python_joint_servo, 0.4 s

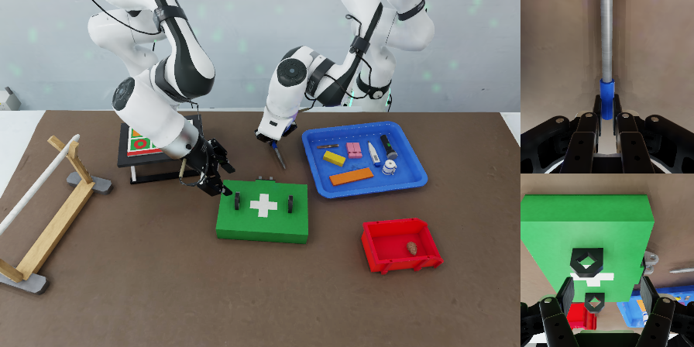R joints 13 6 9 -125 46 138 85, 517 -90 118, 4 55 -84, -100 8 0, 69. L joints -30 6 -22 -134 -16 132 -56, 292 31 26, -26 -9 -96, 34 -94 -1, 13. Camera 1034 -25 847, -60 1 -80, 1 100 1
right.servo_j([0.235, 0.107, 0.161, -2.180, 0.798, 2.415, 1.489])
right.gripper.move(0.069)
left.servo_j([-0.527, 0.104, -0.391, -2.335, -0.276, 2.311, -0.984])
left.gripper.move(0.013)

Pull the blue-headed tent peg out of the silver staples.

right.servo_j([0.237, 0.107, 0.161, -2.180, 0.798, 2.421, 1.489])
right.gripper.move(0.070)
left.servo_j([-0.526, 0.128, -0.396, -2.322, -0.298, 2.322, -0.984])
left.gripper.move(0.000)
